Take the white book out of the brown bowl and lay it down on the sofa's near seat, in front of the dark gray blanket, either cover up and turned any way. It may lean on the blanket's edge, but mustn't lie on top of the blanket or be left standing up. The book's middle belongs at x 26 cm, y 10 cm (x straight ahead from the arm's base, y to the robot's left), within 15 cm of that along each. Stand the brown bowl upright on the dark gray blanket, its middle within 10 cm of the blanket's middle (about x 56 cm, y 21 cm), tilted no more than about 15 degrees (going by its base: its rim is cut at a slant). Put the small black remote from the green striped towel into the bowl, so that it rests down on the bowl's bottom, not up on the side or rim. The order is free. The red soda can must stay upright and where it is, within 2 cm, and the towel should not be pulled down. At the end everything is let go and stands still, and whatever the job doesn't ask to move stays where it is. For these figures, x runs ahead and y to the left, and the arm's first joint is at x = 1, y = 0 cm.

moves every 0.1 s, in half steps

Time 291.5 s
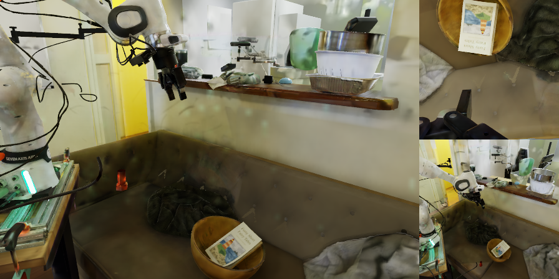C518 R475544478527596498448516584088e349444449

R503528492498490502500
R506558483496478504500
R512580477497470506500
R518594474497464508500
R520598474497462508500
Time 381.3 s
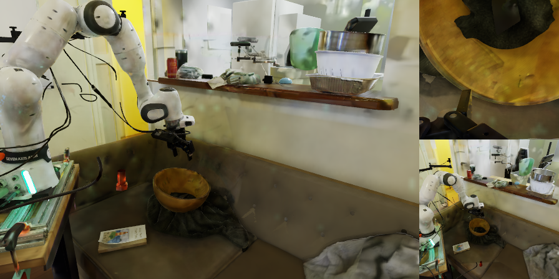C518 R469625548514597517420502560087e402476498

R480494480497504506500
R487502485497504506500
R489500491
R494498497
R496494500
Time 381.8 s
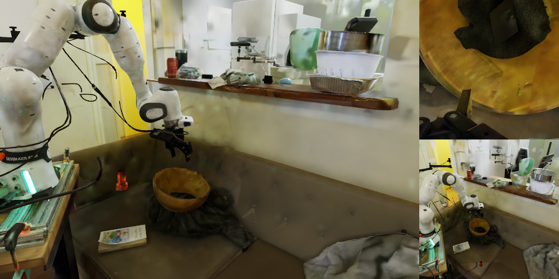C518 R467626546512598515421501561087e401475498

R498494502
R500494504
R500496502
hold
hold
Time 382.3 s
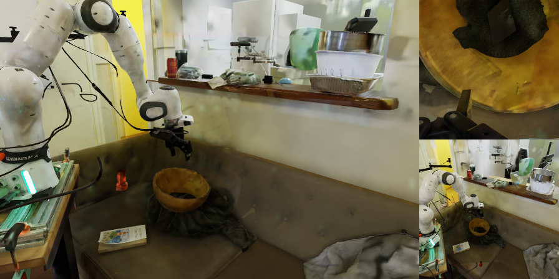C518 R467625546512598515421500562087e400474498

hold
hold
hold
hold
hold
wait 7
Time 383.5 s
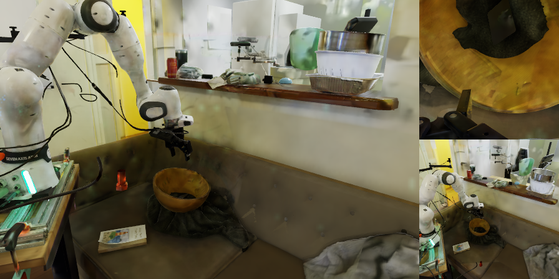C518 R467625546512598515421500561087e400474498

done
